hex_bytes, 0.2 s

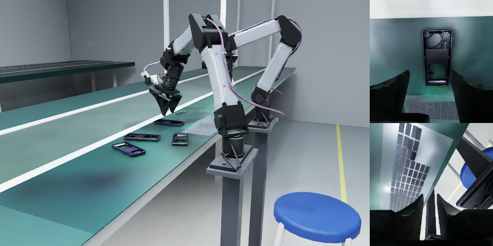R 172 270 1336, 1 98 18, 100 0 -4, 22. L -72 286 1279, -38 91 17, 43 1 90, 68. Camera 348, 0 26 97, 100 0 0

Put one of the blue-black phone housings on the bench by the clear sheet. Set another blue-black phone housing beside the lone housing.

6D47127C7896820475BEB79D5317CA7A87FB8DA129
